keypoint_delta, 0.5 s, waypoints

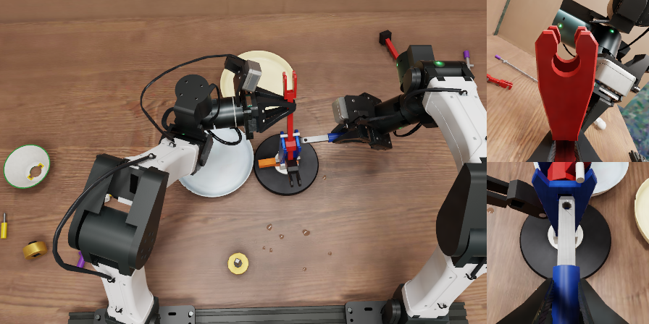R 178 772 317, -70 72 -6, -11 -2 99, 17. L 75 701 349, 99 0 12, 10 -50 -86, 12. Camera 917, -1 95 32, 100 1 0

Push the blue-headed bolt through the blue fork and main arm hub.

R500503498498500516502501482 L500500500499506510501494490
